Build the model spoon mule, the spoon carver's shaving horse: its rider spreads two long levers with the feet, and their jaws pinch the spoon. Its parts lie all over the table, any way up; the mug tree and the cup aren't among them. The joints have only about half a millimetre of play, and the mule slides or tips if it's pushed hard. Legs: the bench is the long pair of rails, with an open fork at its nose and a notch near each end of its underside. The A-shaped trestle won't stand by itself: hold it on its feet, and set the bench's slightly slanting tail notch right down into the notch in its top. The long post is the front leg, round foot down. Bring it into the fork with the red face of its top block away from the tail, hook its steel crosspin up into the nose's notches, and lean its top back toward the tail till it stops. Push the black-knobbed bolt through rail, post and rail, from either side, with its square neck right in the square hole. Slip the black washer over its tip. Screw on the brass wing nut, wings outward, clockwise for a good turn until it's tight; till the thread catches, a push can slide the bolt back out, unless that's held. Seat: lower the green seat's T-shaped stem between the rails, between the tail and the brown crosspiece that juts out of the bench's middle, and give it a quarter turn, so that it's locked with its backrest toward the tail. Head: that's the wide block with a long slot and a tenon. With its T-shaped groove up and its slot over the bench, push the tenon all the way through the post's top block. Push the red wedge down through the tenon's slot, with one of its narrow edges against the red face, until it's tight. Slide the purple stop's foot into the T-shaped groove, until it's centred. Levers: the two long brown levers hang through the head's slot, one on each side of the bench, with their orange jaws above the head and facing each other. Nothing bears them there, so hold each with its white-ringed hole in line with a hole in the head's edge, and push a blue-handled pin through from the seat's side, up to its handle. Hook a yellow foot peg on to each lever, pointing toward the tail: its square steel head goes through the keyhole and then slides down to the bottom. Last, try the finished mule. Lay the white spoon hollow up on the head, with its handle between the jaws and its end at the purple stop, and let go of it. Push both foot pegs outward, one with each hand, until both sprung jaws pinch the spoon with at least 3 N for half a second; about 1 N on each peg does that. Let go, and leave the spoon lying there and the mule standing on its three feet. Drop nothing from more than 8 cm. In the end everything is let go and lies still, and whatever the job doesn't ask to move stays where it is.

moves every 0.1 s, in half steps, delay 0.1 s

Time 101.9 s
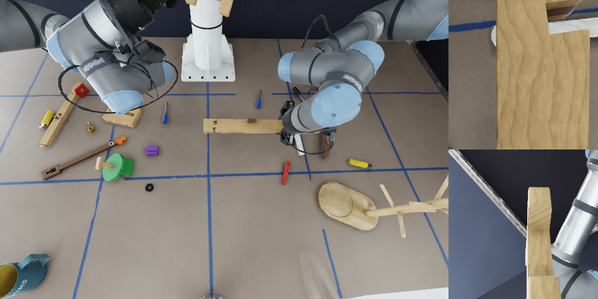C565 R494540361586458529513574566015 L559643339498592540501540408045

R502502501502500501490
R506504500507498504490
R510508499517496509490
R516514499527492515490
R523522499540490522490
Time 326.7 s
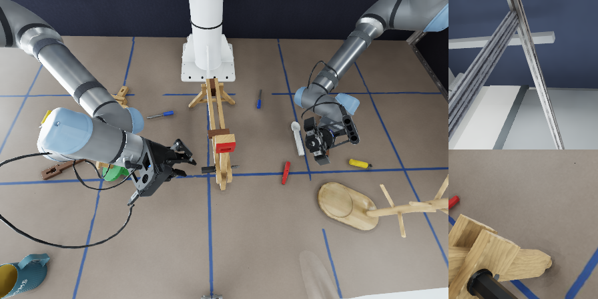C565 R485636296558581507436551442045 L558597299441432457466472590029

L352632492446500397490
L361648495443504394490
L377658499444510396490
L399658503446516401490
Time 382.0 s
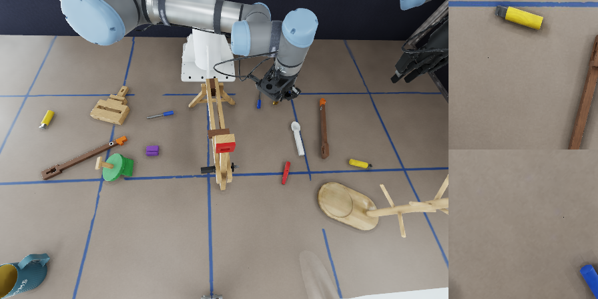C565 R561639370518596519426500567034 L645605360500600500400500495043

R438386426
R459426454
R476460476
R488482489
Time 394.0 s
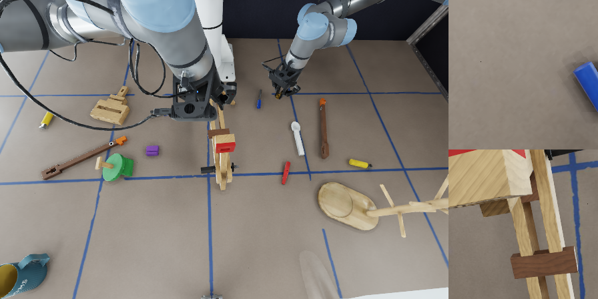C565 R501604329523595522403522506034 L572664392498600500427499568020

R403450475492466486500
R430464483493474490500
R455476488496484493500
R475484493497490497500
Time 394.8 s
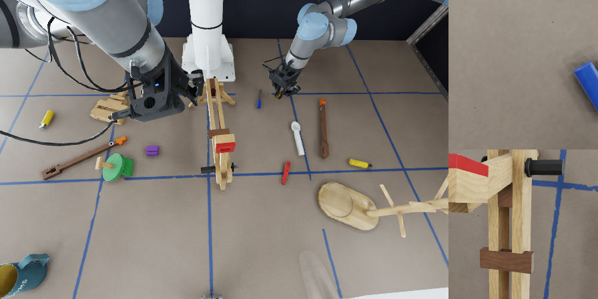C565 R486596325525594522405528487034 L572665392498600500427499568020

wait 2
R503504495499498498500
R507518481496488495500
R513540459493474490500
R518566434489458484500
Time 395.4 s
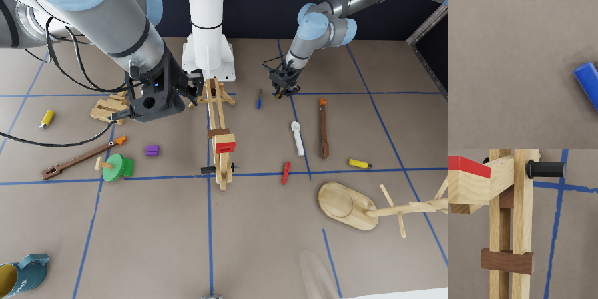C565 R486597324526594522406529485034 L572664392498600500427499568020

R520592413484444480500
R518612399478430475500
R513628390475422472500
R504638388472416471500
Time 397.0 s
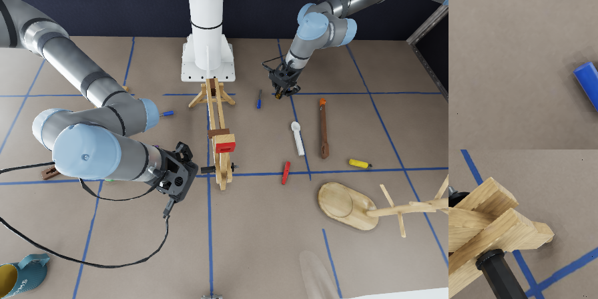C565 R484635294535591522459536416034 L572664392498600500427499568020

hold
L499502498499498498490
L502504493498498494490
L504508486494496487490
L508510479490494480490
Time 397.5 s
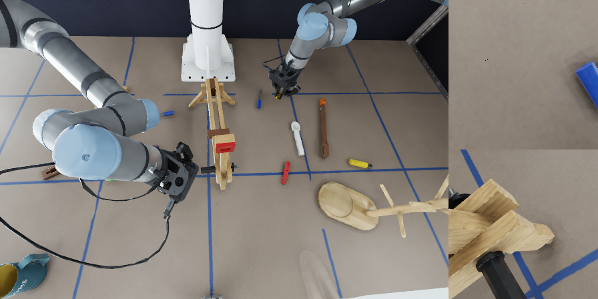C565 R485635294535591522459536416034 L572665392499600500426500568020

L512512471485492471490
L518510463478490463490
L523504458474490456490
L525494451468490449490
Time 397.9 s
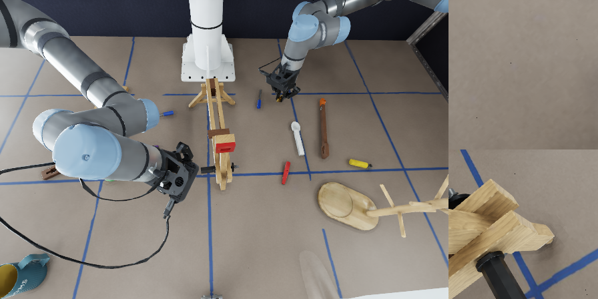C565 R485635294535591522459536416034 L574666389510599494425512565020

L526482448464494444490
L525464445461498441490
L520444442456502438490
L514424442454508436490
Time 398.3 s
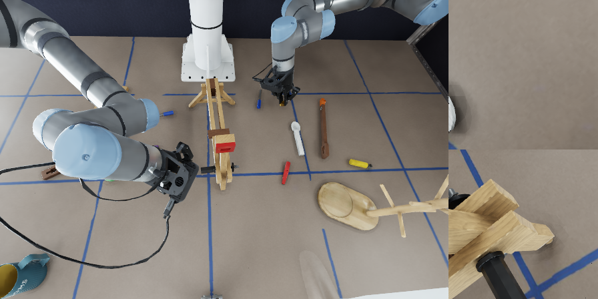C565 R485635294535591522458536416034 L578665382533592481428538559020

L503406441452512437490
L492388440453518439490
L478374442453524441490
L464364442454530443490
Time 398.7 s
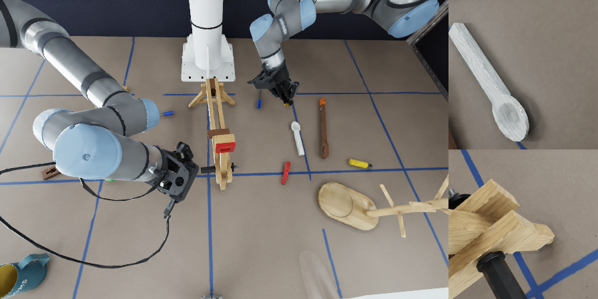C565 R485635294535591522459536416034 L579655375555575463445566551020

L449358446457534446490
L437358450460536451490
L429362457464538456490
L424372462468538462490
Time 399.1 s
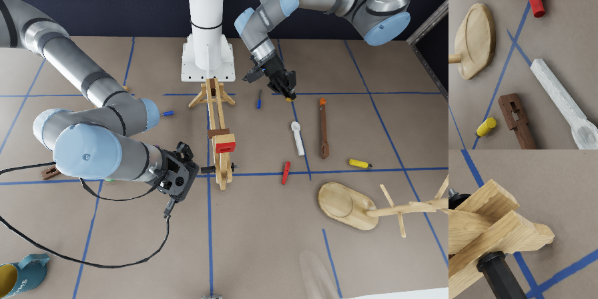C565 R485635294535591522459536416034 L574638368563552443468585542020

L424386468473536466490
L427402474477532473490
L438422481484526480490
L452444487487520485490
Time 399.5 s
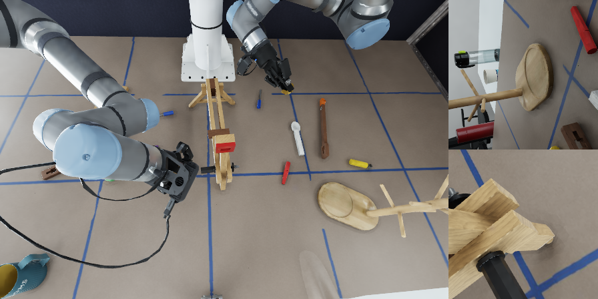C565 R485635294535591522459536416034 L566624364560535428487593535020

L467464493493512492490
L480480496496508495490
L489490499
L494496500
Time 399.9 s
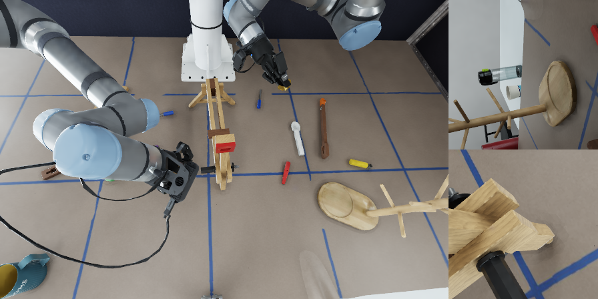C565 R485635294535591522459536416034 L561619363557529423494595532020

L496498501
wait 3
L498498492
L495498475496506495490
L488494445492512488490
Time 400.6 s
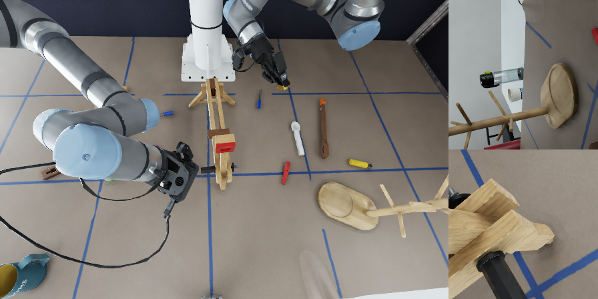C565 R485635294535591522459536416034 L561618363557529423495595532020

L481490408487522479490
L475484374483530470490
L470476342477536459490
L469464317472540448490
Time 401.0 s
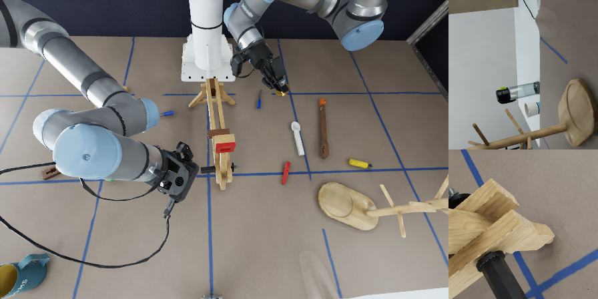C565 R485635294535591522459536416034 L558617353552522417504596528020

L468454301465544437490
L471442292459544427490
L477432290455542418490
L485424296450540409490
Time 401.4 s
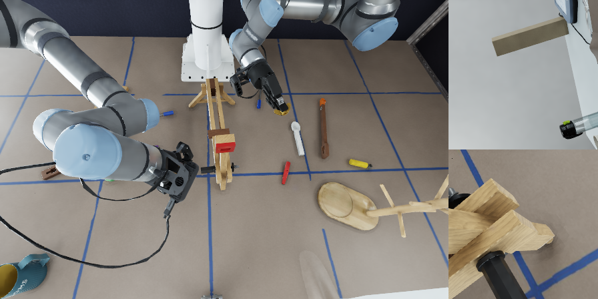C565 R485635294535591522459536416034 L553612330538499408531594511020

L495418307446534403490
L504416325443528398490
L518416349440522397490
L529420372438516397490
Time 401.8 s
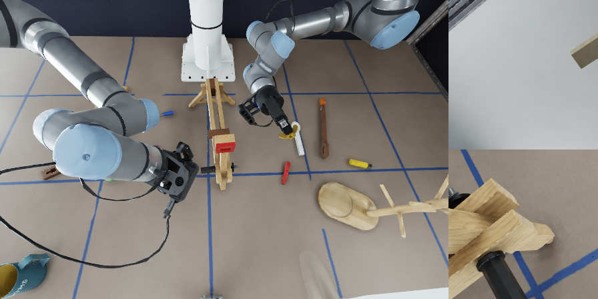C565 R485635294535591522459536416034 L551602306516468407564575485020

L538428395437510400490
L543438418439506406490
L548450438441502413490
L550462456444500423490
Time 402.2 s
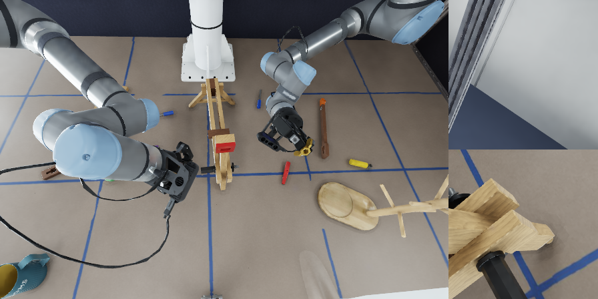C565 R485635294535591522459536416034 L554593293492443418587536466020

L547472469451498433490
L542480479459498447490
L536488487470496461490
L527494492480498475490
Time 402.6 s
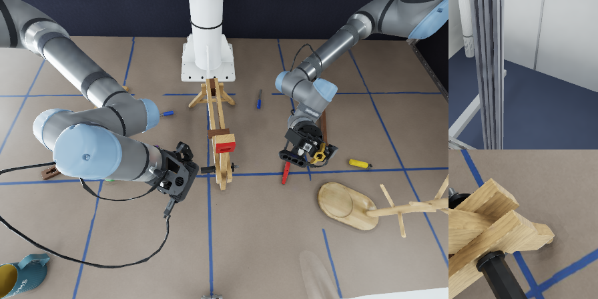C565 R485635294535591522459536416034 L558589289473432432592502461020

L519498494489498484490
L513500496493498492490
L512500497
L510500497
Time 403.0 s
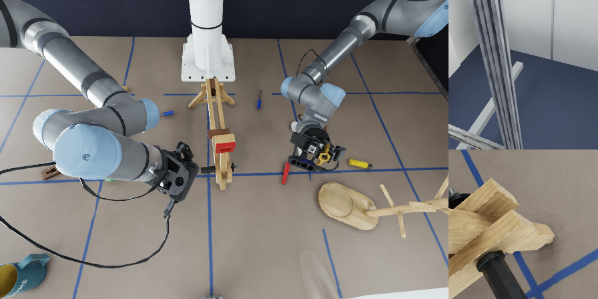C565 R485635294535591522459536416034 L560588288468430436592493462020

L508500498
L508500498
L506500498
hold
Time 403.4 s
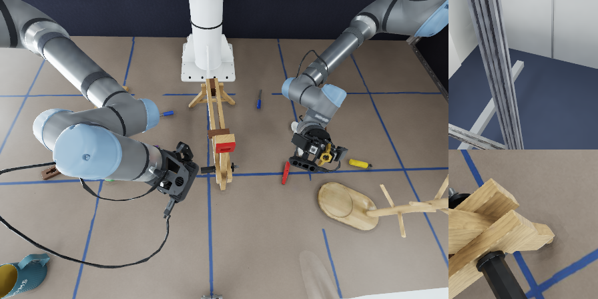C565 R485635294535591522459536416034 L561588288468430436592491463020

hold
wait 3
L494502500499502498490
L482506501498504492490
L461512501494506481490
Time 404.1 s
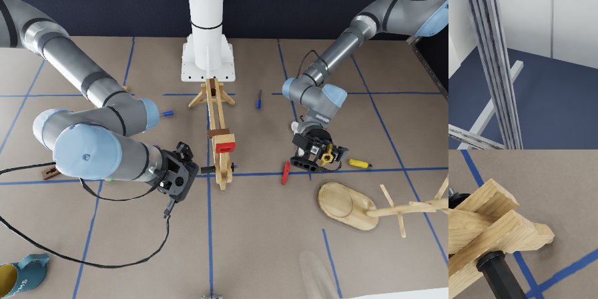C565 R485635294535591522459536416034 L561588288468430436592491463020

L437522504490510467490
L414534505486514452490
L394550509482518441490
L383570512479522429490
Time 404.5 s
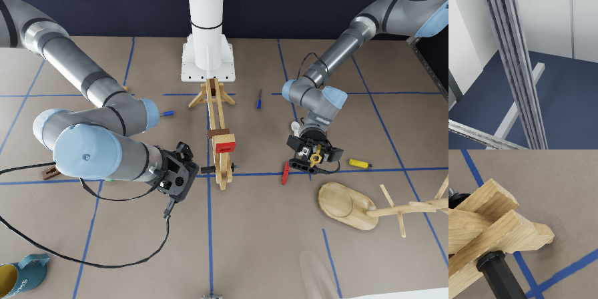C565 R485635294535591522459536416034 L555591288457432440589479460020

L375592516477526421490
L377612522475530418490
L385630526474534414490
L396644531476536413490
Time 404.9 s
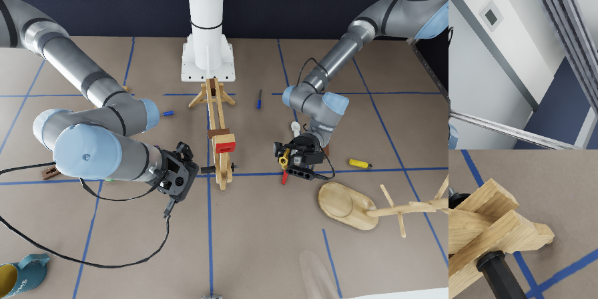C565 R485635294535591522459536416034 L540601290432445452573449455020

L415654536479538416490
L434656538482540420490
L452652541484538425490
L470640540486538433490
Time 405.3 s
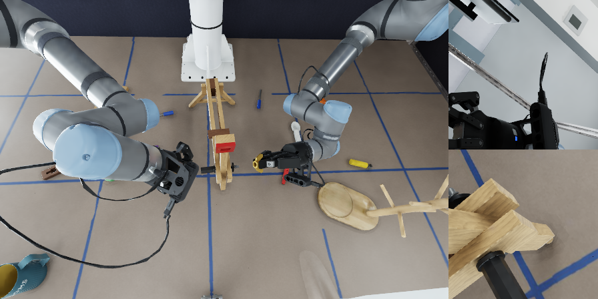C565 R485635294535591522459536416034 L529619294410470468543424452020

L484622538489534443490
L493600531493528454490
L499572523497520468490
L498546515498514480490
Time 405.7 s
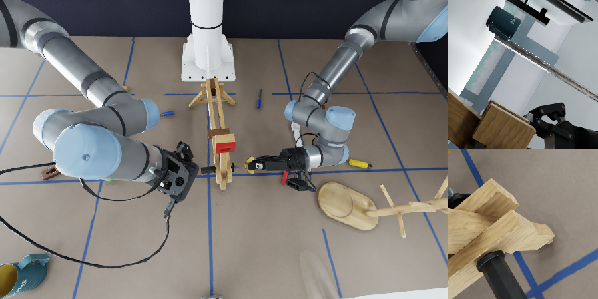C565 R485635294535591522459536416034 L527634299402492482515414451020

L498526509498508488490
L499512504498504494490
L499504502
hold
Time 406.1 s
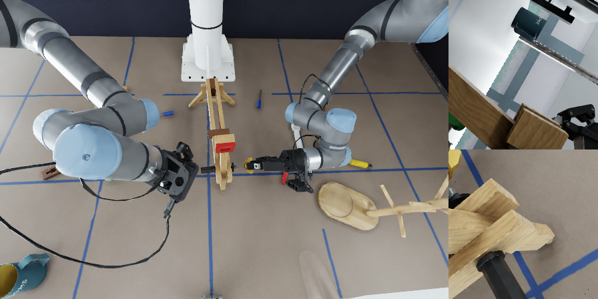C565 R485635294535591522459536416034 L527638300401499487508413451020

hold
hold
hold
R502502501500500500466 L493498498
R504506501500498500466 L489498499
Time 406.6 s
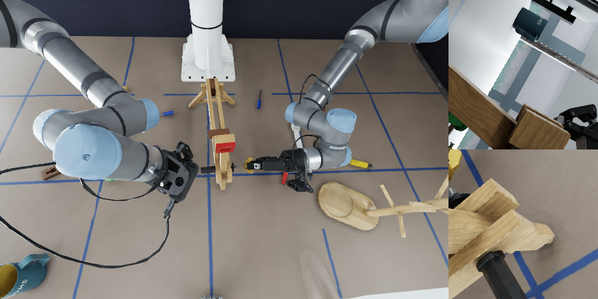C565 R485635294535591522459536416034 L527639300401499487507413452020

R507508502500498500466 L487498498502498499490
R511510503 L487500498
R512508505500498500482 L487502500
R512510505 L490502501
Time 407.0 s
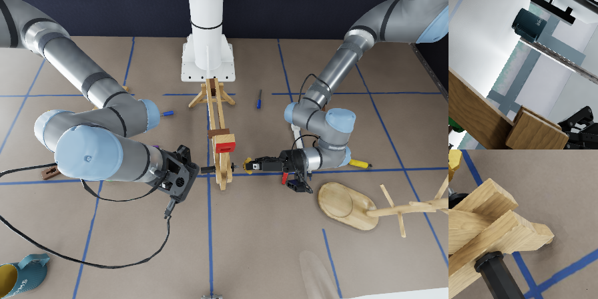C565 R485636294535591522459536416002 L526638300401499486507413452020

R512508505 L492502502
R512510505 L495502504
R512508505 L495502504
R512508505 L495502504
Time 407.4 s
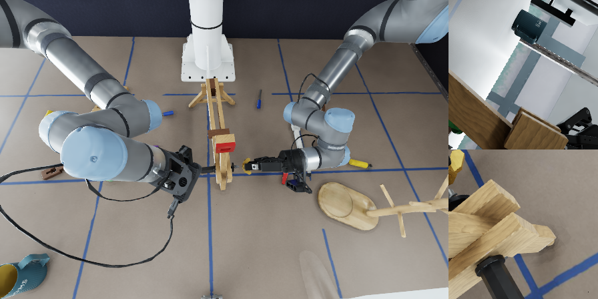C565 R486637294535591522459536416000 L525638299401500486507413451020

R510506505 L497502503
R510506505 L497502503
R509506503
R509506503
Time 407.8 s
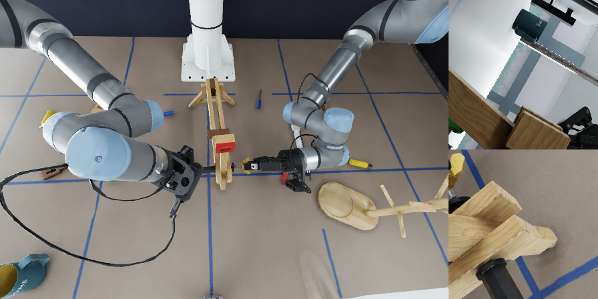C565 R487637295535591522459536416000 L525638300401500486507413451020

R509506503
R509506503
R510506505
R507506504
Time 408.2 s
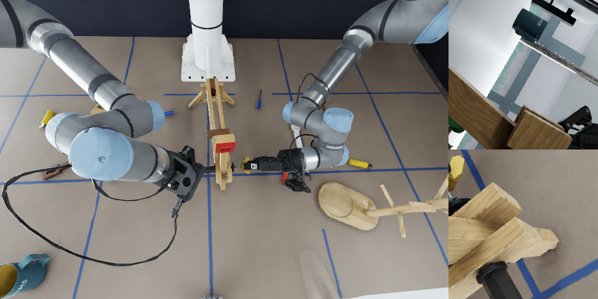C565 R488638295535591522459536416000 L524638300401500486507413451020

R507506504
R507506504
R509506503
R507506504
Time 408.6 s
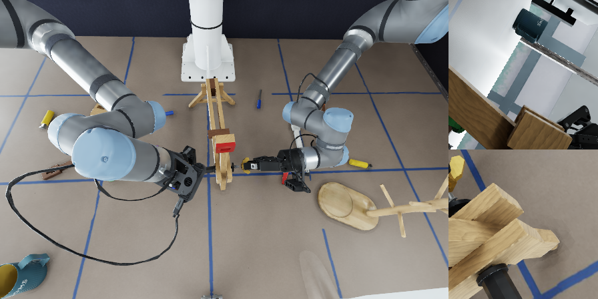C565 R488639295535591522459536416000 L524638300401500486507413451020

R507504504
R505502503
R505502503
R503502503
R503502503
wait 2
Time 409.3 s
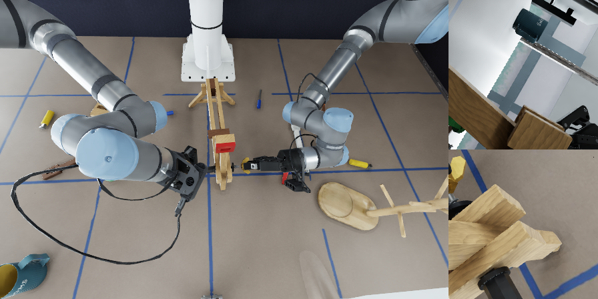C565 R489639295535591522459536416000 L524638300401500486507413451020

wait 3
L498500499
L491500498501498502490
L487500498
L482500497
L483502499
L482504501
L482504501
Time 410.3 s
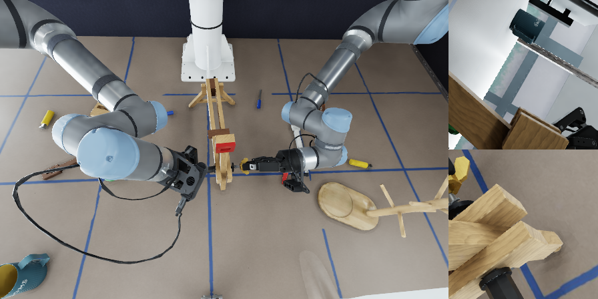C565 R489639296535591522459536416000 L523638299401499485508413451020

L486504502
L490504503546502507490
L492504502592502514490
L495504504635502520490
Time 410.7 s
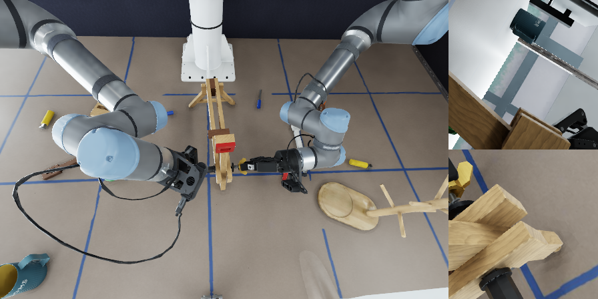C565 R489639296535591522459536416000 L522638299401499485509416447020

L495504504664504524490
L495504504679504526490
L495504504687504526490
L497504503694504528490
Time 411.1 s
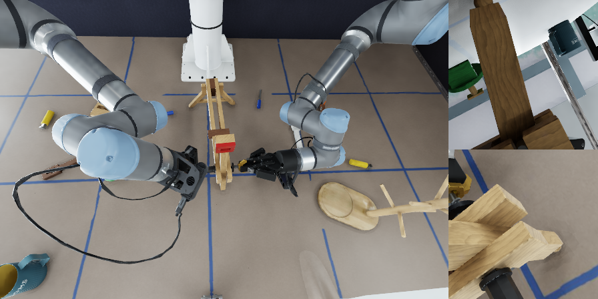C565 R489639296535591522459536416000 L522638299401498485514462409020

L497504503700502528490
L494504502658504520490
L492504500619504513490
L492504500579504508490
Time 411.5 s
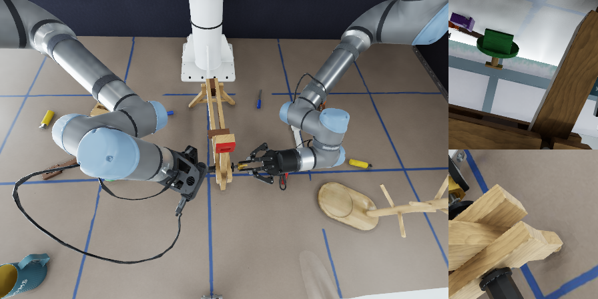C565 R489639296535591522459536416000 L521638299401499486513530406020

L496504499591504511490
L498502499615502514490
L498502499646502519490
L498500501669500521490
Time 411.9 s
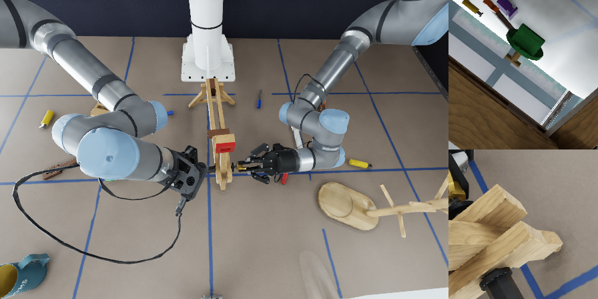C565 R489639296535591522459536416000 L521638299401500487509566426020

L500500500682500523490
L500500500688500523490
L500500500695500523490
L500500500700500526490
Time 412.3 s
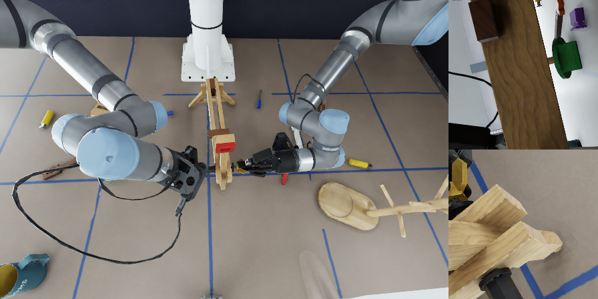C565 R489639296535591522459536416000 L520638299401500487502599485020

L498502501659502522490
L496502501618504519490
L496502501627504519490
L496502501637504520490
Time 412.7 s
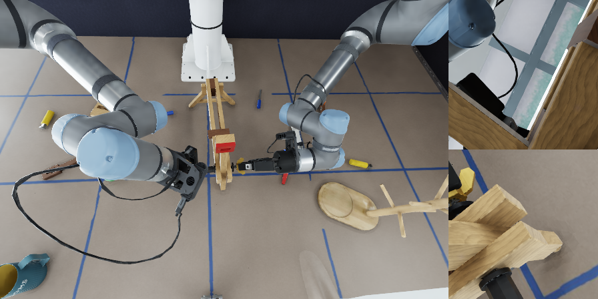C565 R489639296535591522459536416000 L520638299401499488494588547020

L496500501659504522490
L498502501676504523490
L498502501684504522490
L498502501690504523490
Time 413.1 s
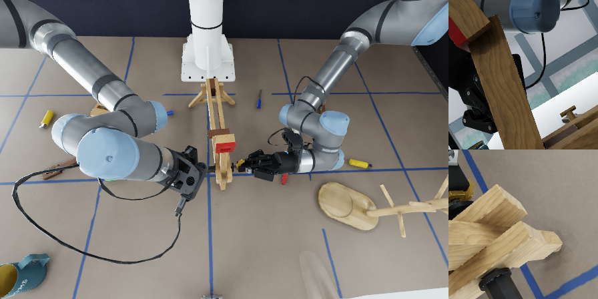C565 R489639296535591522459536416000 L520638299401498489489545589020

L499502502697504523490
L497502503703504523490
L496500501663500520490
L494500502622498518490
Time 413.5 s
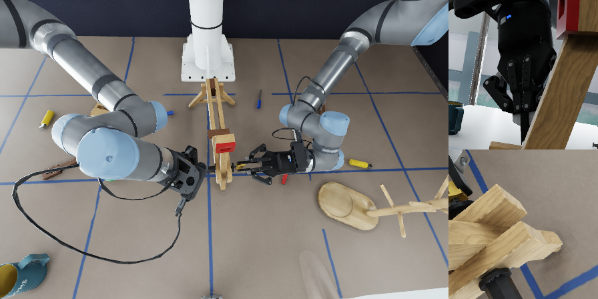C565 R489639296535591522459536416000 L520638299401498489489475596020

L492500502581498513490
L495504504592498514490
L497504503615502516490
L497504505647504519490
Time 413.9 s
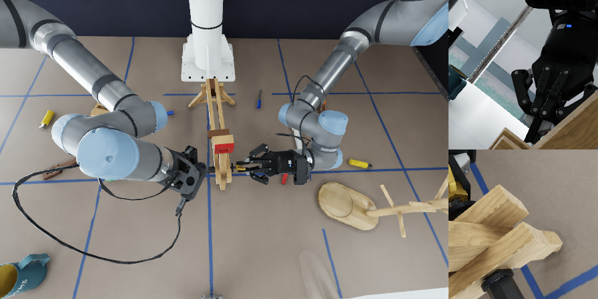C565 R489639296535591522459536416000 L520638299401497487492435575020

L497504505669504523490
L497504505683504525490
L499504504689504525490
L499504504693506526490
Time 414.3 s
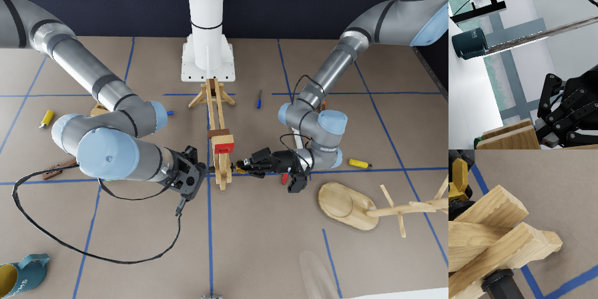C565 R489639296535591522459536416000 L519638299401497486500402521020

L499504504700506528490
L499504502658504520490
L497504503619500513490
L496504501534500500490
